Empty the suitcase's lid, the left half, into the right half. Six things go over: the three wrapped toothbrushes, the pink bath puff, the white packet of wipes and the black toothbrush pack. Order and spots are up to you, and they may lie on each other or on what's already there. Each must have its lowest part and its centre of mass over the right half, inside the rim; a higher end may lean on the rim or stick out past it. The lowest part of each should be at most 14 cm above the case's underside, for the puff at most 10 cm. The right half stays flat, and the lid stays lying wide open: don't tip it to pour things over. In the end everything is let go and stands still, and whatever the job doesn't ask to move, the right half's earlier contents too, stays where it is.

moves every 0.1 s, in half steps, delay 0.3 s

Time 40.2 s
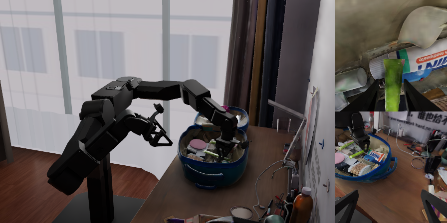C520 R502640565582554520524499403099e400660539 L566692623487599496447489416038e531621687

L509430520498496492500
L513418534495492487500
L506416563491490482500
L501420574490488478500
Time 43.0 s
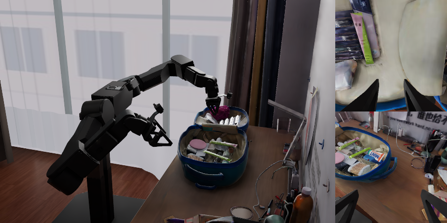C520 R502640565582554520524499403099e400660539 L568668707518598491467497406038e516606772

L488566542501496502500
L496558530
L495550520
L497542519502498501500
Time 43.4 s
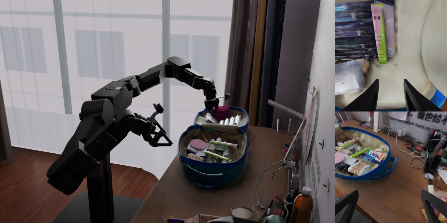C520 R502640565582554520524499403099e400660539 L569674718523597490470497405038e512610780

L500536516
L499534511
L500530508
L500528508
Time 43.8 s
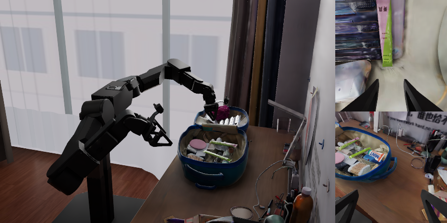C520 R502640565582554520524499403099e400660539 L569681721524597491471498404038e511613782

L502526506
L502526506
L504524507
L504520509
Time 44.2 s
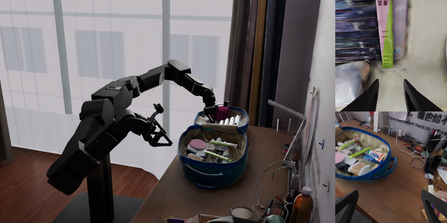C520 R502640565582554520524499403099e400660539 L569685721524597491471498404038e512615782

L504514507
L504510507
L502510506
L502510506
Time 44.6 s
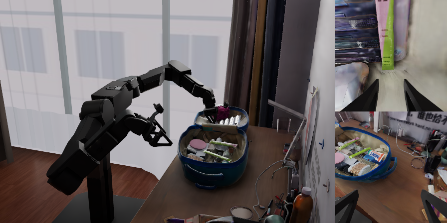C520 R502640565582554520524499403099e400660539 L569687721523597491471498404038e512616782

L502510506
L502510506
L501506502
L500502500
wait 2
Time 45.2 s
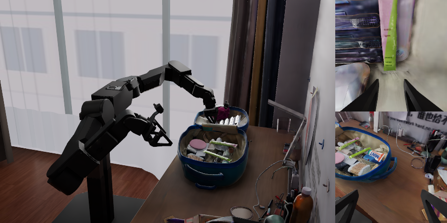C520 R502640565582554520524499403099e400660539 L569688722523597492472498404038e513616781

L506514498
L512526497
L508524498
L507518496
L507514496
L505516495
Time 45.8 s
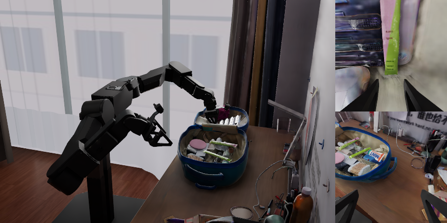C520 R502640565582554520524499403099e400660539 L570691722523597492472498404038e514617781

L503514495
L505514495
L503510495
L503510495
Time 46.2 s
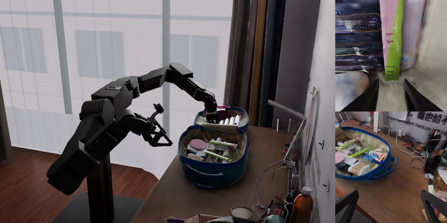C520 R502640565582554520524499403099e400660539 L571694722523597492472498404038e515619780

L503512495
L501512496
L499506496
L501500496
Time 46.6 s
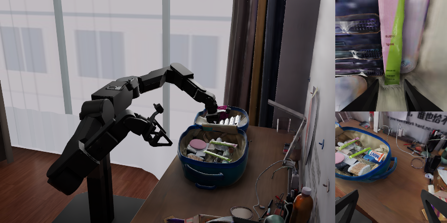C520 R502640565582554520524499403099e400660539 L572696722523597492472499404038e516620779

L501500496
L501500496
L501500496
hold
hold
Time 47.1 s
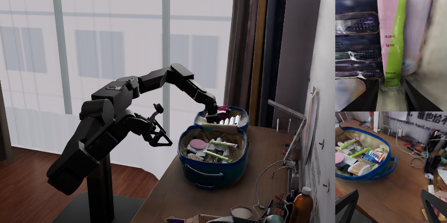C520 R502640565582554520524499403099e400660539 L572697722523597492472499404038e516620779

L500500500499498498495
L500500500499498498495
L498500499498500501491
L498500499498500501491
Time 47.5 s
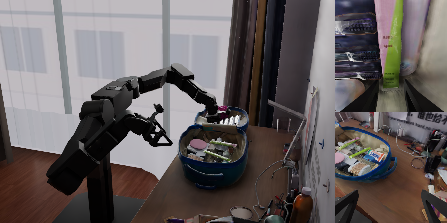C520 R502640565582554520524499403099e400660539 L572697721523597492472499404037e516620779

L498500501500500500491
L498500501500500500491
L498500501500500500491
L501500502500500500495
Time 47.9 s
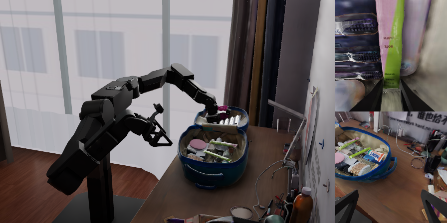C520 R502640565582554520524499403099e400660539 L573697721524597492472499404025e516620779

L501500502500500500495
L501500502500500500495
L500500500500500500505
hold
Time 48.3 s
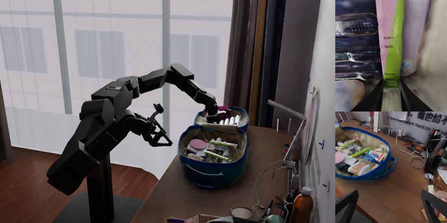C520 R502640565582554520524499403099e400660539 L573697721524597492472499404024e516620779

hold
L499478498
L499454496
L501422487501502504500
L501402479501506504500
L501390465501508504500
L497386451503508505500
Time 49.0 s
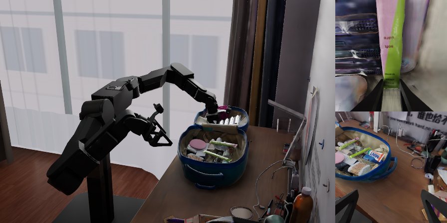C520 R502640565582554520524499403099e400660539 L572694722521598493473499404024e516618778

L496398422503508505500e522452449
L497414402503508505500e531452430
L495450400502510506500
L496470412503508503500
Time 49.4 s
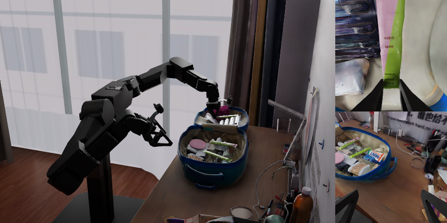C520 R502640565582554520524499403099e400660539 L569675716514599495469500405024e516609775

L495486427503502505500
L499488449
L497492443501504504500e514472445
L493496436502504506500e516472436
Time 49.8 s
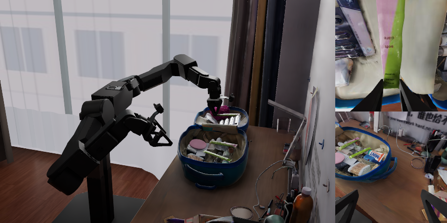C520 R502640565582554520524499403099e400660539 L567667699508600497464501407024e522603763

L499492424507506502500
L498492445
L499504451502500506500
L495512441503500510500
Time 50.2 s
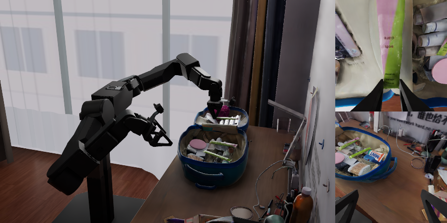C520 R502640565582554520524499403099e400660539 L565667687503600499461500408024e525600752

L492520422504504509500
L490538428505504513500
L495546450504500514500
L500546467503496512500
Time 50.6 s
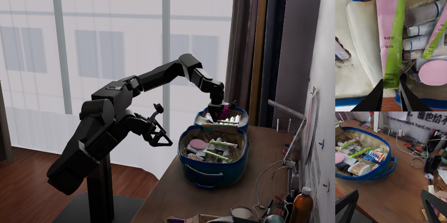C520 R502640565582554520524499403099e400660539 L564668677499600502460501408024e529599741

L501528479502498508500
L502520483503500505500
L500522485503498505500
L500528484502498506500
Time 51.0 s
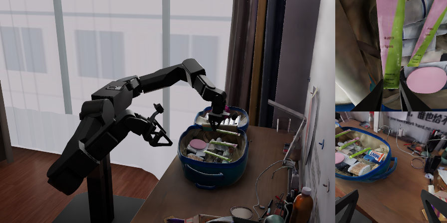C520 R502640565582554520524499403099e400660539 L562676669492600504459501409024e532604731

L497526488502500508500
L500516494
L502512493
L500516494
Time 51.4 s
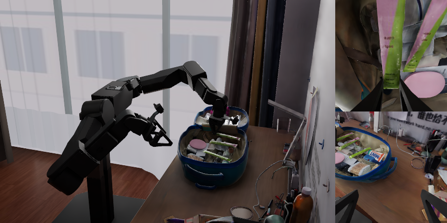C520 R502640565582554520524499403099e400660539 L562680666488599505459500409024e534606727

L498520494
L499520496
L501516496
L501510496
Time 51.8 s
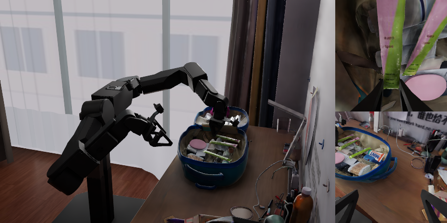C520 R502640565582554520524499403099e400660539 L562682666486599506459500409024e534608726

L501506496
L501502496
L501502496
L501502496
